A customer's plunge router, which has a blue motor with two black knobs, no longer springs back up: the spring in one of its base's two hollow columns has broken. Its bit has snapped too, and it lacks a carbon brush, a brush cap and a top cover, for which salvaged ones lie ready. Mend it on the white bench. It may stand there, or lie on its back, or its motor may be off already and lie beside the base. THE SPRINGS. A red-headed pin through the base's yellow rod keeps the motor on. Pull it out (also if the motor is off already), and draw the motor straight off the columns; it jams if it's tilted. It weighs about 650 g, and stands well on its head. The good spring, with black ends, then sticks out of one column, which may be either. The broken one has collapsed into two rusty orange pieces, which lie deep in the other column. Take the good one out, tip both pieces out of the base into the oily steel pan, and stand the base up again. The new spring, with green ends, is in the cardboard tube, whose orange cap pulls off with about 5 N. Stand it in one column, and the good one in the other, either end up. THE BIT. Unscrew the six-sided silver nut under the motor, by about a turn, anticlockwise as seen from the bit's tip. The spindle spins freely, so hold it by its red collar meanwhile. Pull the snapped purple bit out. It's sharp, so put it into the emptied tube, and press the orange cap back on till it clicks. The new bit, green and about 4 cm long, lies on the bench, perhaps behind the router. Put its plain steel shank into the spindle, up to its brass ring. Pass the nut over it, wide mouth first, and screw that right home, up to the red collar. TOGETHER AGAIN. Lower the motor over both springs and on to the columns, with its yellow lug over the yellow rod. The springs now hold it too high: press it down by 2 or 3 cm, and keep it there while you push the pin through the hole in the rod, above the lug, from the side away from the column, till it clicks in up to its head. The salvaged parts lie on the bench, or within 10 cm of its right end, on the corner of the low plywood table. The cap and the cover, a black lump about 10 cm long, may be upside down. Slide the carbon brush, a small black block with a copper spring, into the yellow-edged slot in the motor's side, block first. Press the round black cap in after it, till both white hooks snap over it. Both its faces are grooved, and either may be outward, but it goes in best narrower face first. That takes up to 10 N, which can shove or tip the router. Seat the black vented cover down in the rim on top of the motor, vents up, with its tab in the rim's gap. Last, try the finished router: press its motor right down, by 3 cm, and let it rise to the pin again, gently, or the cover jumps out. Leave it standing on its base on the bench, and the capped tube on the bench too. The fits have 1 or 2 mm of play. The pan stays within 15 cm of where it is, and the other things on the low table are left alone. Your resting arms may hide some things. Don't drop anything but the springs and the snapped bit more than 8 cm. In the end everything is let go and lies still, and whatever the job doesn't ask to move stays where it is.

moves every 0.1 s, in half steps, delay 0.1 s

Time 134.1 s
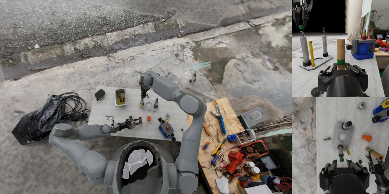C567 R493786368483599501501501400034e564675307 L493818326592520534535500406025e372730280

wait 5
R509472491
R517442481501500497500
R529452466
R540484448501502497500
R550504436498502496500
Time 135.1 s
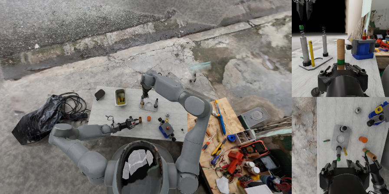C567 R498779364485599502501502400034e568669304 L493818326592520534535500406025e372730280

R547502440498502496500e536462469
R548502442498502496500e529456466
R552502442499502494500
R551504440
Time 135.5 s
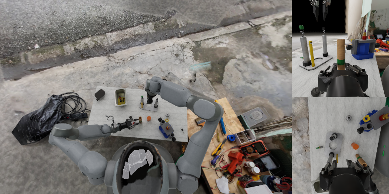C567 R507779352487599502499501400034e576662298 L493818326592520534535500406025e372730280

R550502441498502496500
R550502441e513452461
R548502442500502496496e501444456
R557504441500502491500
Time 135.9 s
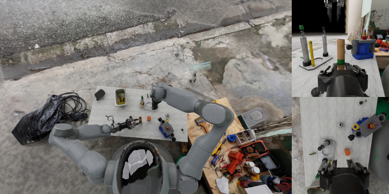C567 R516779341489599501498501400034e583656290 L493818326592520534535500406025e372730280

R550506438497502495500
R548502442498502496500e508460457
R550502441500502496500e496450452
R555502442499502494500
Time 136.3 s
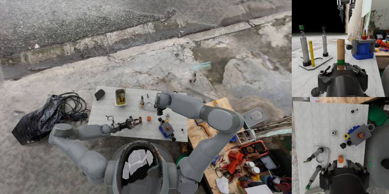C567 R526780329492600501496501400031e586649282 L493818326592520534535500406025e372730280

R550504438497502495500
R548502442e505466454
R545502445501502497500e493462454
R535504465
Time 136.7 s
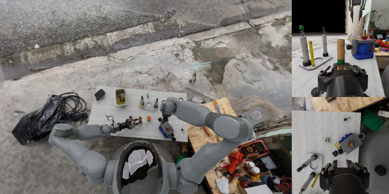C567 R535780318495600501495501400031e587642274 L493818326592520534535500406025e372730280

R526504468498502496500
R523500471e490480478
R522500474e485478476
R522500479500502496500
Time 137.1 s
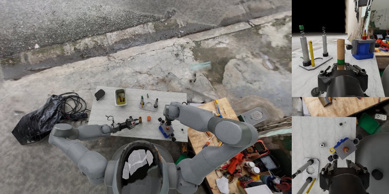C567 R540780312497600501494501400031e587638268 L493818326592520534535500406025e372730280

R517500481
R513500486
R510500490
R509500491e486488492
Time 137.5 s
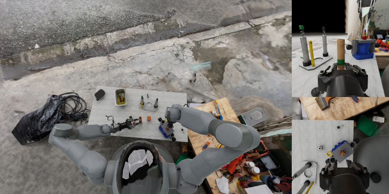C567 R544781308498600501494501400031e586636266 L493818326592520534535500406025e372730280

R509500491e484486491
R513500491
R510500492
R505500497
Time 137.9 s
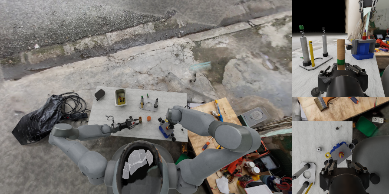C567 R545781306498600501494500400031e585635264 L493818326592520534535500406025e372730280

hold
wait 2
R500514500
R500526500
R502530495
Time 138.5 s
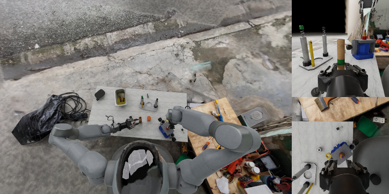C567 R546782307498600502494502400031e585635265 L493818326592520534535500406025e372730280

R501522497
R501518497
R501516497
R501516497
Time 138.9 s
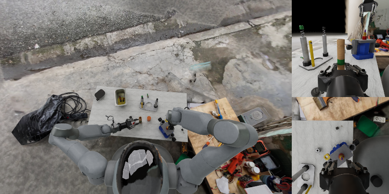C567 R546787306498600501493501400031e585637268 L493818326592520534535500406025e372730280

R499514498
R500514500
R500514500
R500510500
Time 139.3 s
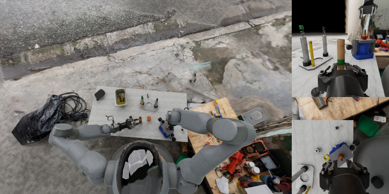C567 R546789306498600501494501400031e585639271 L493818326592520534535500406025e372730280

R500504500
hold
R500502500499500498470
R500502500499500498470
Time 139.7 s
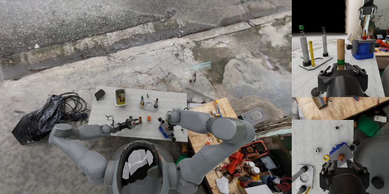C567 R546790306498600501494501400026e585639271 L493818326592520534535500406025e372730280

R500502500500500500481
R500500500500502500494
R500500500500502500494
R500500500500500500494
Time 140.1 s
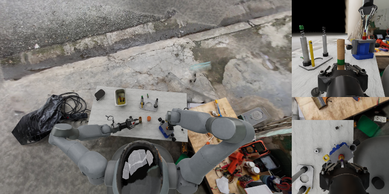C567 R546790306499600501493501400007e584639271 L493818326592520534535500406025e372730280

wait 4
R500486500
R500472500
R480458509
R459452516
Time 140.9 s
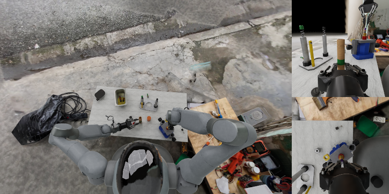C567 R545786306499600501493500400008e584638269 L493818326592520534535500406025e372730280

R441470525
R431494529
R434506525
R434504525
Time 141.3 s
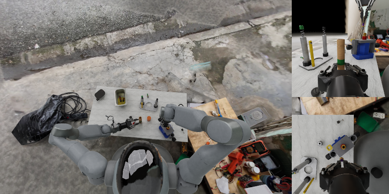C567 R534782310498600501493501400008e578636271 L493818326592520534535500406025e372730280

R432504526
R434504525
R432504526
R429504528
